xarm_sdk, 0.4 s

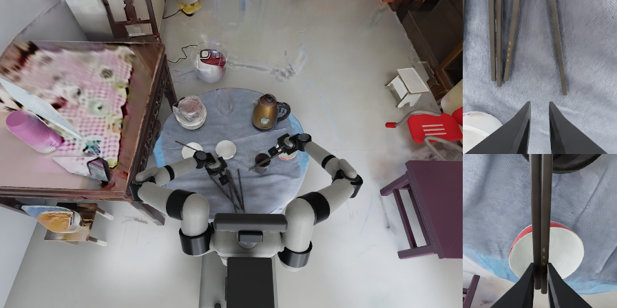R 507 -234 136, 15 2 -99, 85 51 14, 12. L 393 121 91, 4 -4 -100, -49 87 -6, 16. Camera -140 48 1279, 48 0 -88, 1 -100 0
right.set_servo_cartesian([506.6, -233.6, 135.9, 171.9, 3.7, 120.6])
right.set_gripper_position(112)
left.set_servo_cartesian([392.5, 121.0, 90.8, -176.6, 1.0, -150.5])
left.set_gripper_position(153)

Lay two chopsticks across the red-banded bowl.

right.set_servo_cartesian([516.6, -261.3, 136.3, 171.3, 3.5, 114.5])
right.set_gripper_position(0)
left.set_servo_cartesian([378.8, 106.8, 90.2, -177.6, 0.8, -153.9])
left.set_gripper_position(147)
